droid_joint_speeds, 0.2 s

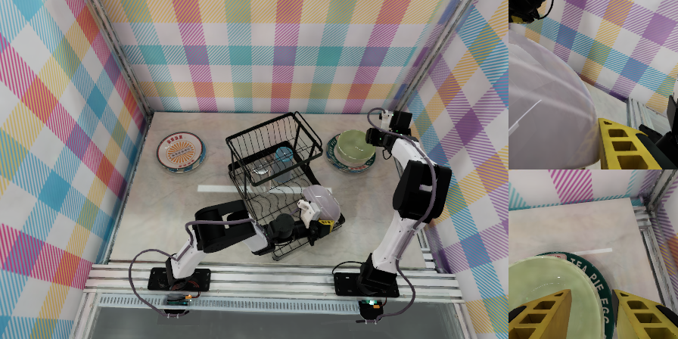R joints -13 117 86 -14 -7 -4, 542 -415 120, 71 -6 -70, -10 -99 -2, 35. L joints -69 122 47 74 5 -23, 173 -186 127, 28 -96 -2, -88 -26 41, 9. Camera -148 49 962, 53 2 -85, 3 -100 -1

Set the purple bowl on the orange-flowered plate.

[0.00, 0.00, -0.01, 0.01, 0.01, 0.01, 0.62, 0.01, -0.01, 0.04, 0.15, -0.01, 0.03, 1.00]
